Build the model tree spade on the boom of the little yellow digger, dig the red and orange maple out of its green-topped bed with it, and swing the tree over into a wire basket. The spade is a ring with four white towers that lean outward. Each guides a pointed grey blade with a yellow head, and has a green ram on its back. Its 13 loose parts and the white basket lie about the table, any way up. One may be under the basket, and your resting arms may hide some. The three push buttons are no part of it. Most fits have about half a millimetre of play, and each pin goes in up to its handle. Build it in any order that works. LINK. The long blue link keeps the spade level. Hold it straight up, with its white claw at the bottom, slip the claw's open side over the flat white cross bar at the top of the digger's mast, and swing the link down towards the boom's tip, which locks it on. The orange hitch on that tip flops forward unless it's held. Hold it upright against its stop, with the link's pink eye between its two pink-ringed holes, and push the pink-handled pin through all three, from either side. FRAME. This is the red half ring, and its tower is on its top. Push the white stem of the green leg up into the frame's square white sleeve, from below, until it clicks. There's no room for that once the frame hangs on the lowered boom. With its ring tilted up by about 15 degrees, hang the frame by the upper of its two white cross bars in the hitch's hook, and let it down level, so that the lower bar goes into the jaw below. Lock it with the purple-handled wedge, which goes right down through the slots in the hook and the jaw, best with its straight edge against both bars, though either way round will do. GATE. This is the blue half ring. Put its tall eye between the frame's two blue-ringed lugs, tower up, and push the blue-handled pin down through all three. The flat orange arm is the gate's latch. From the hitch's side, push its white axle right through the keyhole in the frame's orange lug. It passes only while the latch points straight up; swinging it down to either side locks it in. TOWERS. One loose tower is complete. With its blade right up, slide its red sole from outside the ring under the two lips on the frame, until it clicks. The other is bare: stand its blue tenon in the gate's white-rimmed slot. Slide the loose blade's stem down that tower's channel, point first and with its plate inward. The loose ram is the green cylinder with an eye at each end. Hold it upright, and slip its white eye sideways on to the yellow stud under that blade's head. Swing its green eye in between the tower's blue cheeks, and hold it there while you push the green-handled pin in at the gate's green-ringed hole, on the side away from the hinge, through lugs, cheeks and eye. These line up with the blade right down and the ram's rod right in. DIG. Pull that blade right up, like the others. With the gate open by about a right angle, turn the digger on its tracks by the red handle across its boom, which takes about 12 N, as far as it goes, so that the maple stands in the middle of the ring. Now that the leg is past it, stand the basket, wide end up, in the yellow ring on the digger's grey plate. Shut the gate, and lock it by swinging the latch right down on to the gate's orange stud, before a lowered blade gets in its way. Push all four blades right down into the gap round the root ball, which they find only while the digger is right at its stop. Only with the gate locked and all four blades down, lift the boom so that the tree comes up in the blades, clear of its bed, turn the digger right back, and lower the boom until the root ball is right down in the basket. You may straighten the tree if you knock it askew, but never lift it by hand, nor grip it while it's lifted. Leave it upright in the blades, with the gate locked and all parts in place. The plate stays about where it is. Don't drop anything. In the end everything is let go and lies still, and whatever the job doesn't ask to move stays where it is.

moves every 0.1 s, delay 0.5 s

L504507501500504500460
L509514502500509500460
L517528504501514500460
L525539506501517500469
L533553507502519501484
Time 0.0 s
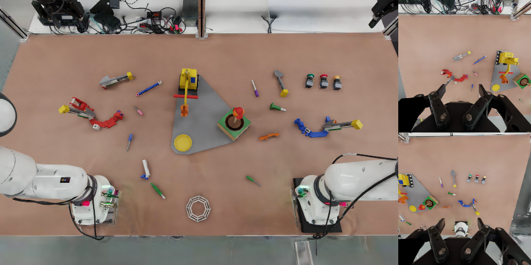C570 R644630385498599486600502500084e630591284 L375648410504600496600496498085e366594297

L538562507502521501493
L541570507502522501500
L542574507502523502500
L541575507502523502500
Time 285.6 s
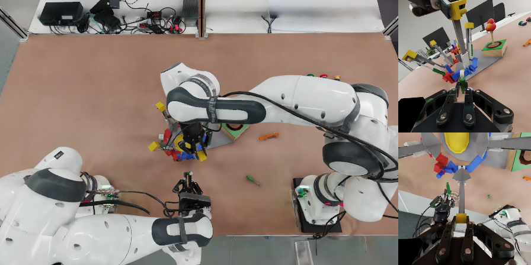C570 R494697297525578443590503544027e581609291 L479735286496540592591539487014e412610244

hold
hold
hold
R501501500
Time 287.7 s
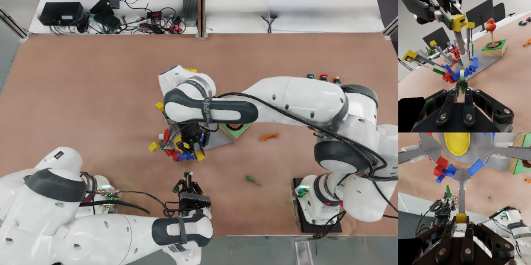C570 R493702299526577442590502544027e578613293 L479735286496540592591539487014e412610244

R497514507
R497514507
R496513507
R496513507
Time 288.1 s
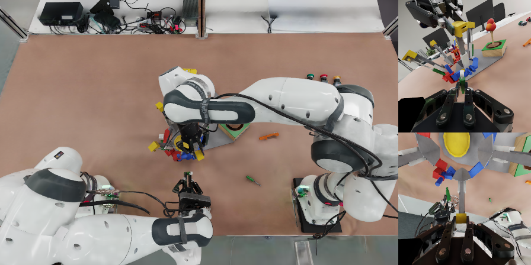C570 R492705300526577442590502544027e577614294 L479735286496540592591539487014e412610244

R496513507
R496513507
R497513507
R496513507
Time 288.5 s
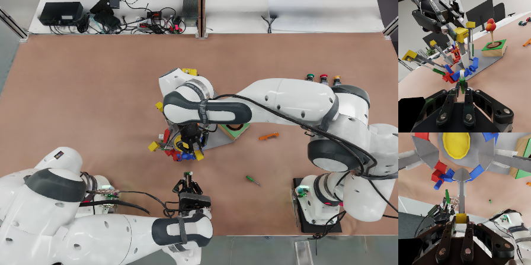C570 R492708301526577442590502544027e575615294 L479735286496540592591539487014e412610244

R496512507
R496512507
R496512507
R496512507
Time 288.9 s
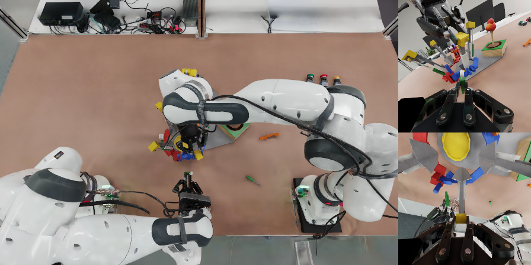C570 R491711302526577442590502544027e574617295 L479735286496540592591539487014e412610244

R496512507
R496512507
R496512507
R497511506
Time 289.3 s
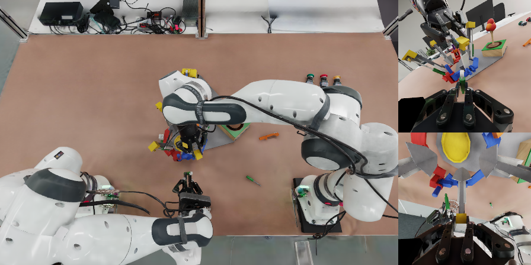C570 R491713303526577442590502544027e573618296 L479735286496540592591539487014e412610244

R497511506
R497510506
R497510506
R497510506
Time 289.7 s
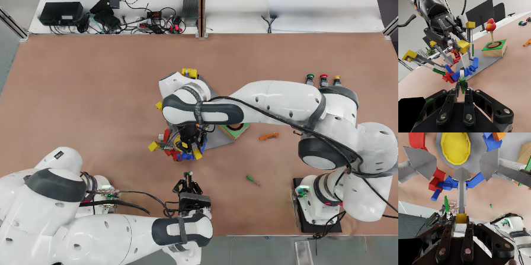C570 R490716303526577442590502544027e572620297 L479735286496540592591539487014e412610244

R497509505
R497507505
R498505504
R498503504
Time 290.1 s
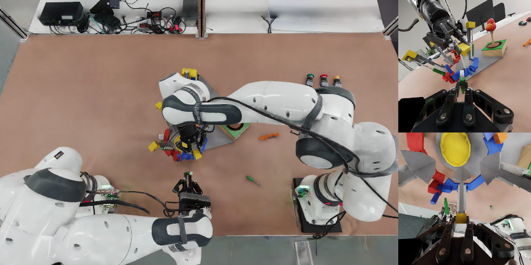C570 R490718304526577442590502544027e571621297 L479735286496540592591539487014e412610244

R498503503
R498503503
R498502503
R499502503
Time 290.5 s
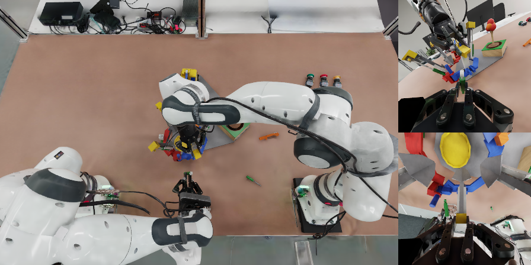C570 R490720305526577442590502544027e571622298 L479735286496540592591539487014e412610244

R499502502
R499502501
hold
hold
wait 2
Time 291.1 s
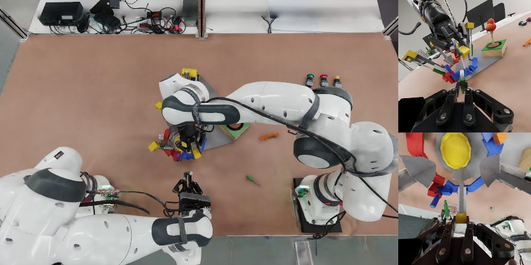C570 R489720305526578443590502544027e571622298 L479735286496540592591539487014e412610244

R500501500501501499514
R500501500501501499511
R500501500501501499511
R501500499500501499506
R503498498
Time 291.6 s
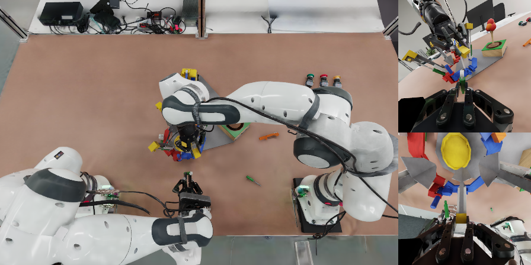C570 R489720306526578443590502544027e571622298 L479735286496540592591539487014e412610244

R503496498
R503496499
R503496499
R503496499
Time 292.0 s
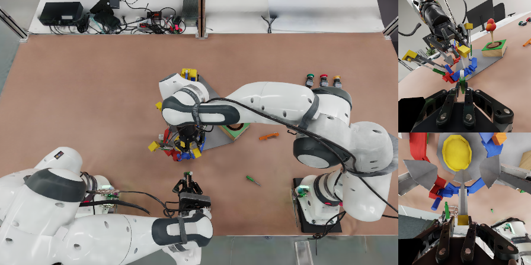C570 R488721306525579444590503544038e571622298 L479735286496540592591539487014e412610244

R503496499
R503496499
R502496499
R501496499
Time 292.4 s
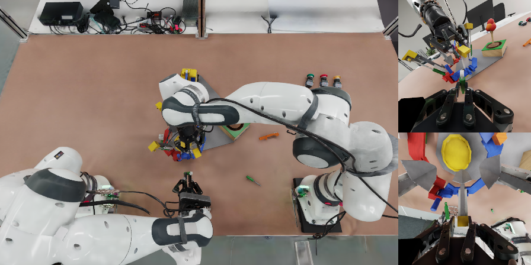C570 R488722306525579444590502543038e571622298 L479735286496540592591539487014e412610244

R501497500
R500497500
hold
hold
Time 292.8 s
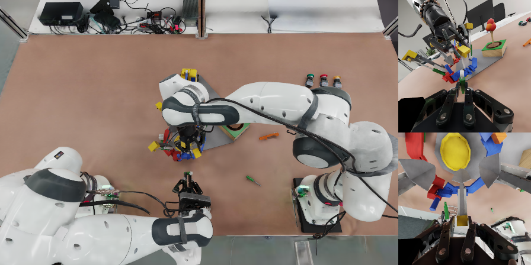C570 R489721306526578443590502543038e571622298 L479735286496540592591539487014e412610244

hold
hold
hold
R498495504
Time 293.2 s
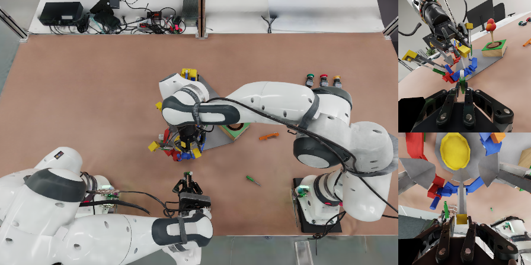C570 R489720306526578443590502543038e571622298 L479735286496540592591539487014e412610244

R496488508
R493479514
R490473519
R495467517
R501465514
R509465508501498501500
R517465503501496502500
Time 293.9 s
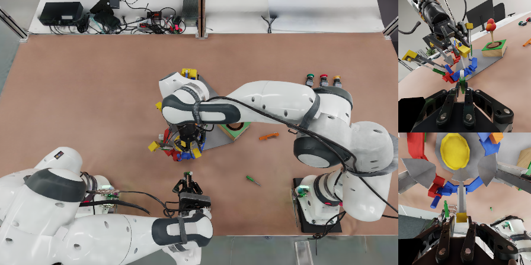C570 R489718307526578443590502543038e571622298 L479735286496540592591539487014e412610244

R522473502500490507500
R527483502499484512500
R533496504497476518500
R536505505496471522500
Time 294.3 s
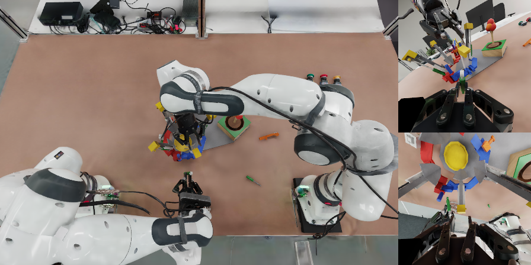C570 R489708311525578442590502543038e572621299 L479735286496540592591539487014e412610244

R539512506496466526500
R542515505496463528500
R544517502496460529500
R546518500497459529500
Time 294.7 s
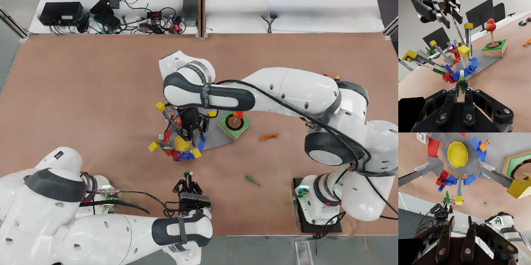C570 R494699312525579444584511553038e578615298 L479735286496540592591539487014e412610244

R547520497497458528500
R548522496498457528500
R546525494499456527500
R545527493499456527500
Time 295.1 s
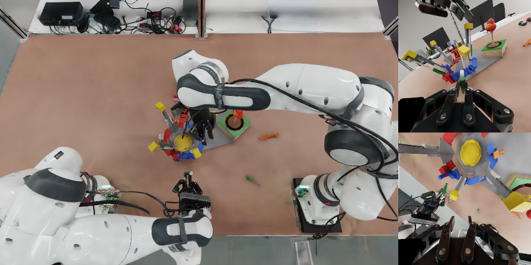C570 R505701314523582448555533576038e587607295 L479735286497539592591539487014e412610244

R543529490499456526500
R541530489500455525500
R539531487501454524500
R536532486501454523500
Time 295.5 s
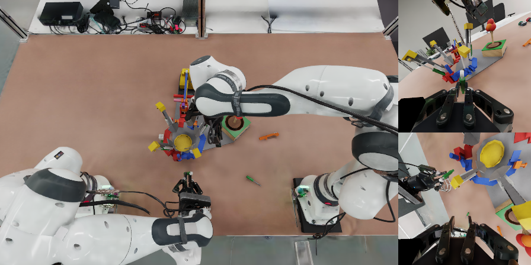C570 R517707313521586453508546588038e596600290 L479735286497539592591539487014e412610244

R533532484501453522500
R531532483502453521500
R528532483502453521500
R526532481502452520500
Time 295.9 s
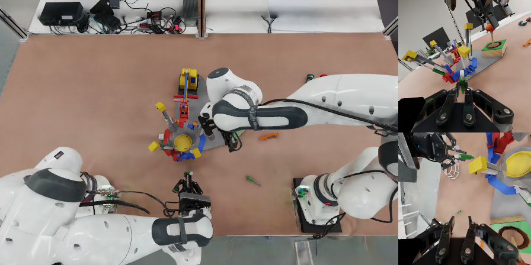C570 R527716309519589459459545579038e604595284 L479735286497539592591539487014e412610244

R523531481502451519500
R521531480503451518500
R518529479503451517500
R517529479503451516500
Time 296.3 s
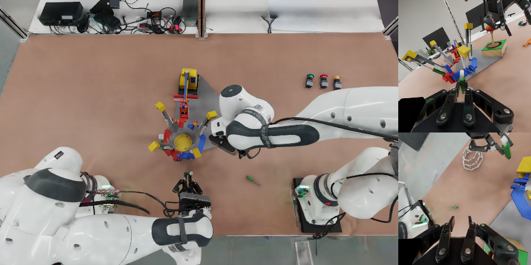C570 R536726303517592466420533550038e609593279 L479735286497539592591539487014e412610244

R516526481503452514500
R514524483503454513500
R511520486503459512500
R509517489503464510500
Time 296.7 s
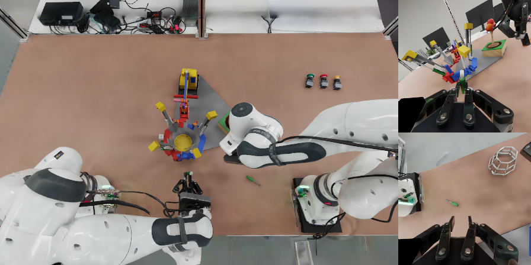C570 R542736297515595473402517507038e611592276 L479735286497539592591539487014e412610244

R506513492503472508500
R504510494502478507500
R501506497502486505500
R500503499501491504500
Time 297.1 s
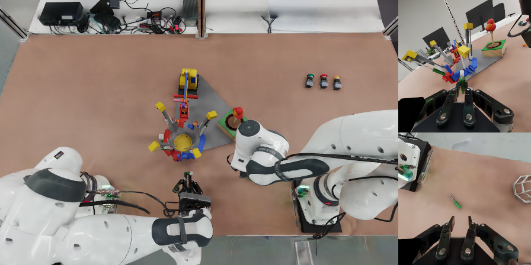C570 R546744291513597480407505463038e611592274 L479735286497539592591539487014e412610244

R499502500501494503500
R498501500501495503500
R498501500501496502500
R498501500501497502500
